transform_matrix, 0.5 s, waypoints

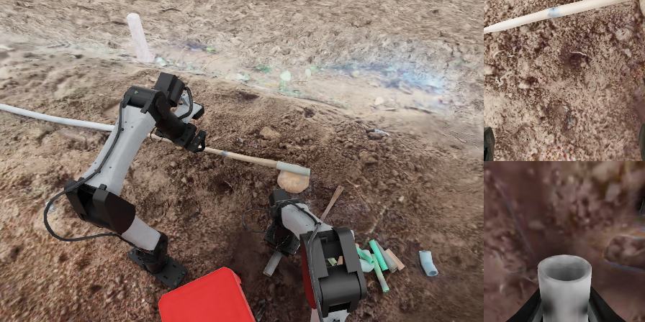R 243 -48 386, -1 -1 -100, 0 -100 1, 27. L 278 313 671, 45 1 -89, 2 -100 0, 98. Camera -143 -142 1254, 56 35 -75, 53 -85 0
right matrix: 1.000 -0.002 -0.012 0.243 -0.002 -1.000 -0.010 -0.048 -0.012 0.010 -1.000 0.386; gripper: 0.027
left matrix: 0.893 0.019 0.449 0.278 0.015 -1.000 0.013 0.313 0.449 -0.005 -0.894 0.671; gripper: 0.098

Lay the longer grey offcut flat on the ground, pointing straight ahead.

right matrix: 1.000 -0.003 -0.031 0.240 -0.003 -1.000 -0.027 -0.051 -0.031 0.027 -0.999 0.367; gripper: 0.020
left matrix: 0.893 0.019 0.450 0.278 0.015 -1.000 0.012 0.313 0.450 -0.004 -0.893 0.671
